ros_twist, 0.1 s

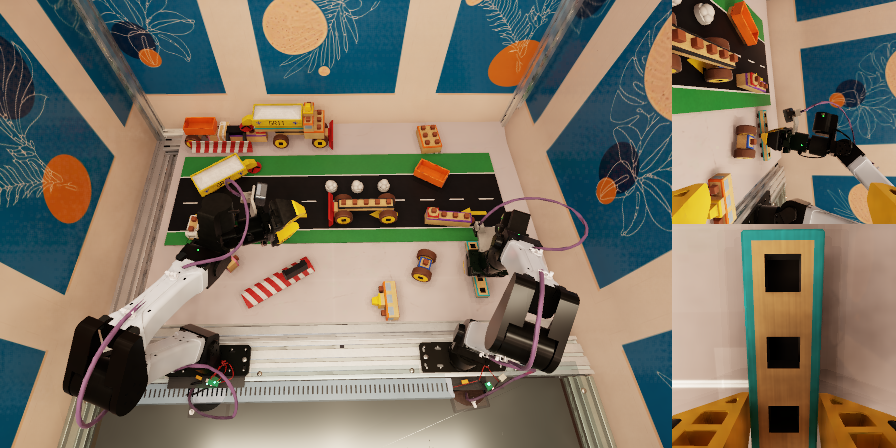R 222 -384 26, 25 0 -97, 0 -100 0, 31. L 266 84 221, 39 -90 -20, -9 -25 96, 77. Camera -166 -1 943, 50 -1 -87, -1 -100 0

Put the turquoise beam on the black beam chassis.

right_twist: {linear: {x: 0.000, y: 0.010, z: 0.000}, angular: {x: -0.01, y: 0.00, z: -0.07}}
right_gripper: {position: 0.000}
left_twist: {linear: {x: 0.000, y: 0.000, z: 0.000}, angular: {x: 0.00, y: 0.00, z: 0.00}}
left_gripper: {position: 0.078}
